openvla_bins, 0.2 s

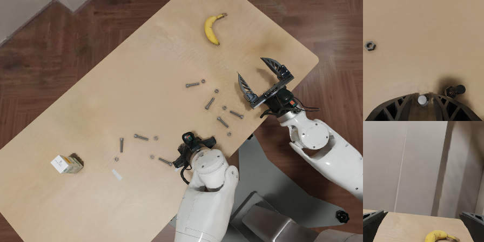R 214 -153 762, -62 -78 8, 78 -62 -3, 79. L 18 79 860, -26 -22 94, 84 -52 11, 22. Camera 892, -1 -23 -97

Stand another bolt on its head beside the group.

128 128 128 128 128 128 255 128 127 123 128 128 128 87
